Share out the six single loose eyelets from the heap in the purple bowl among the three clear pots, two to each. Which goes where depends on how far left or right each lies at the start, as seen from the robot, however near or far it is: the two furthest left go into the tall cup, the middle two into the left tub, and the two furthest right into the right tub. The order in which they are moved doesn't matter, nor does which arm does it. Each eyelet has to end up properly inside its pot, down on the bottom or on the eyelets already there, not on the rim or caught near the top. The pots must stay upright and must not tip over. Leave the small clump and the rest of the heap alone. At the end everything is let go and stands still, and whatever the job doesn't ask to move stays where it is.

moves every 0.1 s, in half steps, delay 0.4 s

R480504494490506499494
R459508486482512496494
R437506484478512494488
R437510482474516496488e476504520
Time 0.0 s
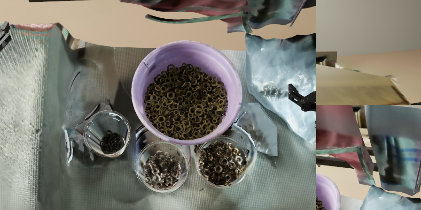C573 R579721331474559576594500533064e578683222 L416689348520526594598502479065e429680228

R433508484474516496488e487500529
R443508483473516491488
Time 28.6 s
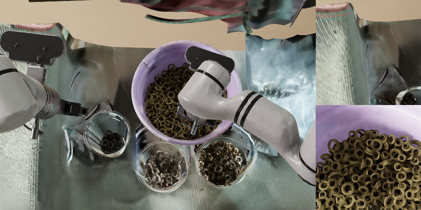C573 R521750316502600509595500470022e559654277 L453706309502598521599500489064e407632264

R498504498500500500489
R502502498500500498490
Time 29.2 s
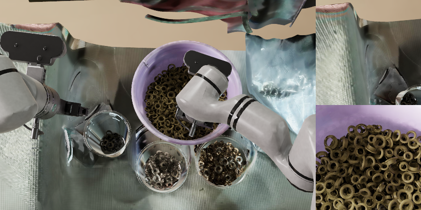C573 R521755316502600509595501470014e556656276 L453706309502598521599500489064e407632264

hold
R498500498500500500504
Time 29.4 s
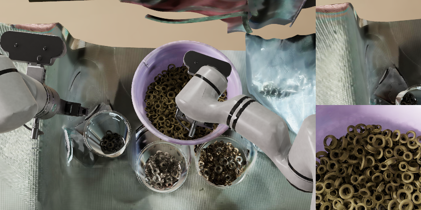C573 R521755316503600509595500470004e556656276 L453706309502598521599500489064e407632264

hold
hold
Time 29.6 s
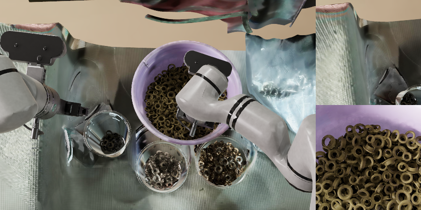C573 R521756316503600508595500470004e556656276 L453706309502598521599500489064e407632264

hold
hold
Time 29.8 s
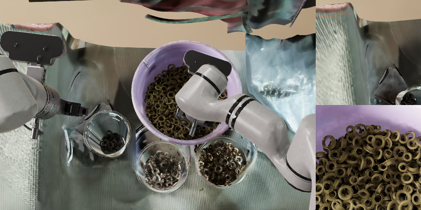C573 R521756316503600508595500470004e555656276 L453706309502598521599500489064e407632264

R500482498500498500500
R500464498
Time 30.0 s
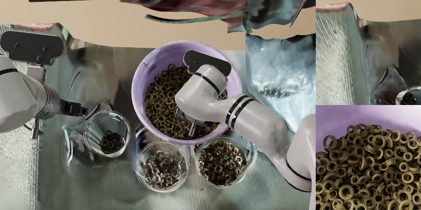C573 R521755316503600508595500470004e556655276 L453706309502598521599500489064e407632264

R504434502502494500500
R504410502502492500500
R492404481502488500500
R478408460504484498500
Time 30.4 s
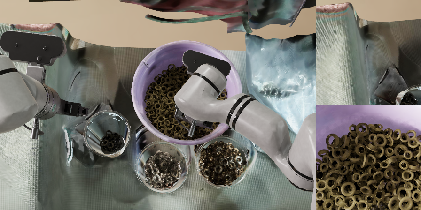C573 R520753315503600508596500471004e557655277 L453706309502598521599500489064e407632264

R458444430504480498500
R448476415504478498500
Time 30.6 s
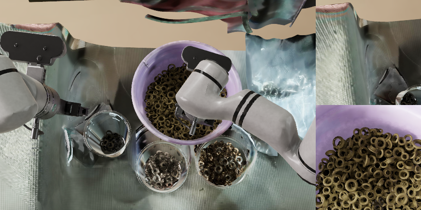C573 R520745315502600509596500473004e560652278 L453706309502598521599500489064e407632264

R443498400502474500500
R441506402504472500500
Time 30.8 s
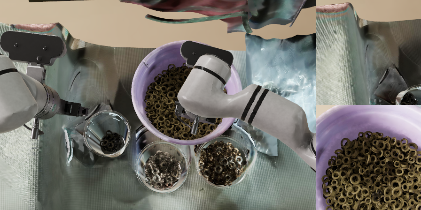C573 R519736312502600510597500477004e563649280 L453706309502598521599500489064e407632264

R457538426502482500500
R467566449502488500500
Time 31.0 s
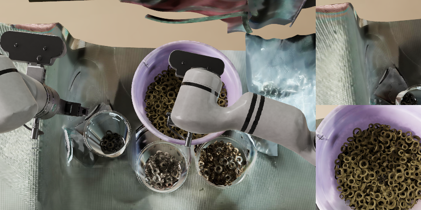C573 R516731307502599511598500482004e564648281 L453706309502598521599500489064e407632264

R486564475
R491550489
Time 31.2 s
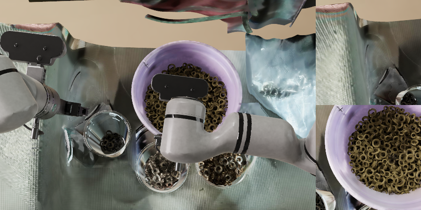C573 R508731294501599513600500493004e560650279 L453706309502598521599500489064e407632264

R500528500
R500508498
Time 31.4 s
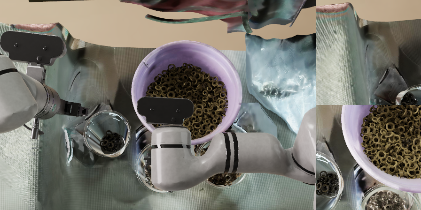C573 R504736287500599514600500499004e556653278 L453706309502598521599500489064e407632264

hold
hold
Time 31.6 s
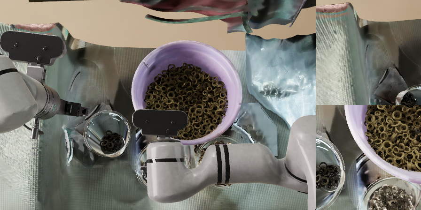C573 R503742285500599514600500500004e555656275 L453706309502598521599500489064e407632264

R500514500
R500528500
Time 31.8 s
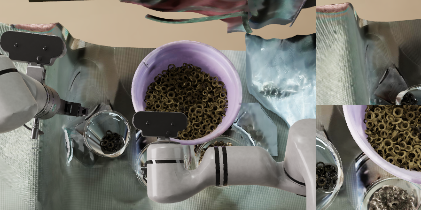C573 R503744285500599514600500500004e555657275 L453706309502598521599500489064e407632264

R500544498
R500550498
R500546496e492504495
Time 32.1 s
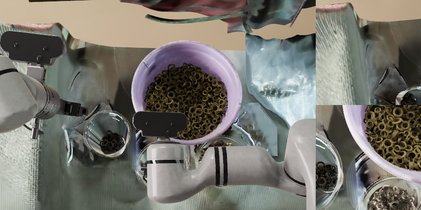C573 R503744285500599514600500500004e555657275 L453706309502598521599500489064e407632264

R498542498e490500499
R498530502
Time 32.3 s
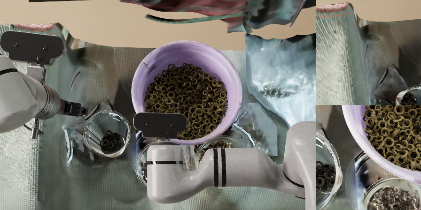C573 R503748285500599515600500500004e555659274 L453706309502598521599500489064e407632264

R498522500
R498512498500500500518
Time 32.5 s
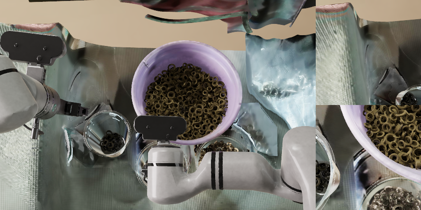C573 R503753285500599514600500500004e554660272 L453706309502598521599500489064e407632264

R500504498500500500518
R500502498500500500513
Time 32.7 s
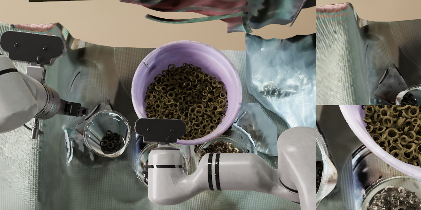C573 R503756285500599514600500500004e553660272 L453706309502598521599500489064e407632264

hold
hold
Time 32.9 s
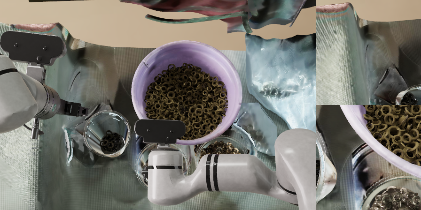C573 R503759285500599514600500500006e553661272 L453706309502598521599500489064e407632264

hold
hold
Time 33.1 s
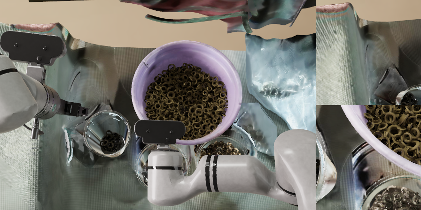C573 R503759285500599514600500500020e553661272 L453706309502598521599500489064e407632264

hold
hold
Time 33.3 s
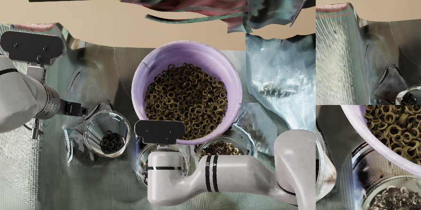C573 R503759285500599514600500500021e553661272 L453706309502598521599500489064e407632264

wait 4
R500474500
R500448500
R501412506
R505390509
R531386515504496500500
R555390517506494499500
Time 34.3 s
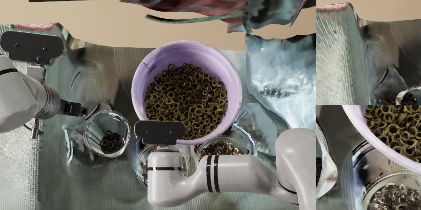C573 R503756284500599514600500500021e553660273 L453706309502598521599500489064e407632264

R592422526512490499540
R614450528516484501540
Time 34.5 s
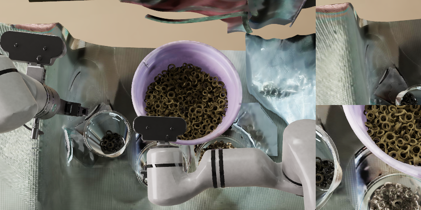C573 R503746284500599514600500500021e555656276 L453706309502598521599500489064e407632264

R634468530516486499529
R632472532516488499510
